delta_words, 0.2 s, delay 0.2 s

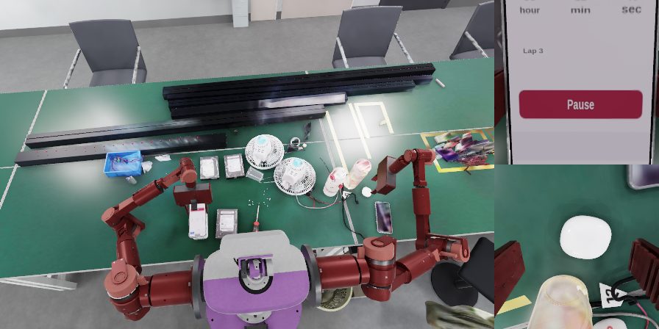R 624 1226 579, -9 100 2, -29 -1 -96, 68. L -253 1201 440, 3 94 -34, -100 0 -9, 81. Camera 1300, -1 87 50, 100 1 0

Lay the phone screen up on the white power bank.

R left 8 down 21 near 8 tipaway 0 open 1 L down 19 tipaway 0 close 5
